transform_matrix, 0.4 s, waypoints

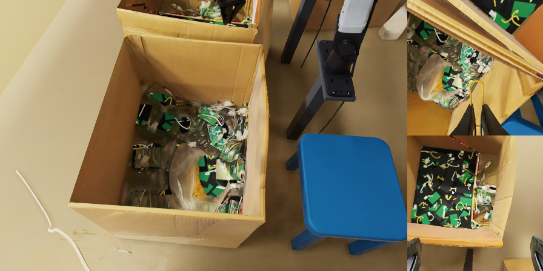R 275 -252 729, 46 2 -89, 0 -100 -2, 98. L 320 152 529, 3 8 -100, -86 -50 -7, 8. Camera 335 753 1014, 3 -45 -89, -100 -8 0
right matrix: 0.886 0.004 0.465 0.275 -0.004 -1.000 0.016 -0.252 0.465 -0.016 -0.885 0.729; gripper: 0.098
left matrix: 0.506 -0.862 0.033 0.320 -0.861 -0.502 0.079 0.152 -0.051 -0.069 -0.996 0.529; gripper: 0.008

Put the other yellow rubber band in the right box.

right matrix: 0.885 0.005 0.465 0.275 -0.003 -1.000 0.016 -0.252 0.465 -0.016 -0.885 0.730
left matrix: 0.409 -0.912 0.020 0.325 -0.911 -0.408 0.059 0.056 -0.046 -0.042 -0.998 0.514; gripper: 0.004
